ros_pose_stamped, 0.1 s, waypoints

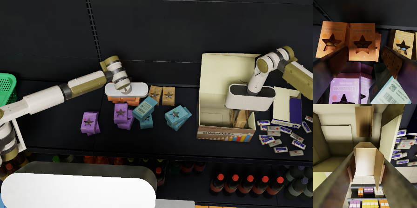R 554 -364 114, 2 0 -100, -4 -100 0, 30. L 670 63 68, 50 3 -87, 6 -100 0, 66. Camera -61 -82 1083, 56 3 -83, 5 -100 0
right_pose: {position: {x: 0.5536, y: -0.3643, z: 0.1143}, orientation: {x: -1.000, y: 0.022, z: -0.011, w: 0.001}}
right_gripper: {position: 0.0301}
left_pose: {position: {x: 0.6700, y: 0.0634, z: 0.0685}, orientation: {x: -0.965, y: -0.030, z: -0.259, w: 0.008}}
left_gripper: {position: 0.0656}

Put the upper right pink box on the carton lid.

right_pose: {position: {x: 0.5530, y: -0.3638, z: 0.1004}, orientation: {x: -1.000, y: 0.018, z: -0.009, w: 0.001}}
right_gripper: {position: 0.0281}
left_pose: {position: {x: 0.6742, y: 0.0635, z: 0.0616}, orientation: {x: -0.965, y: -0.030, z: -0.259, w: 0.006}}
left_gripper: {position: 0.0652}
